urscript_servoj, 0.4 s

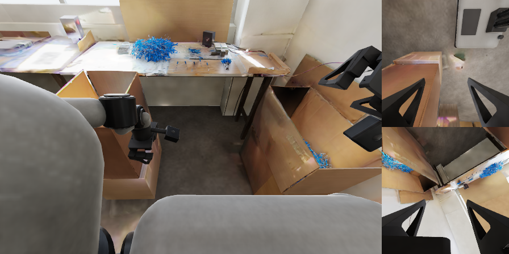R joints 48 68 125 -142 25 -41 -84, 324 -261 249, 77 2 -64, 32 85 41, 89. L joints -58 79 -74 -143 -4 54 -59, 351 199 -8, 2 0 -100, -100 0 -2, 89. Torso joints 440. Base. Camera 62 61 412, 69 -1 -72, 0 -100 2
servoj([0.8408, 1.1834, 2.1882, -2.4712, 0.4408, -0.7165, -1.4714]) # right
rq_move(3) # right
servoj([-1.0194, 1.3834, -1.2839, -2.5038, -0.0746, 0.9355, -1.0314]) # left
rq_move(2) # left
set_torso([0.440])
set_base([0.000, 0.000, 0.0000])

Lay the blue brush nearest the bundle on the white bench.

rq_move(1) # right
servoj([-1.3384, 1.7170, -1.3895, -2.4731, 0.0215, 0.5579, -1.1596]) # left
set_base([0.000, 0.000, -0.0010])
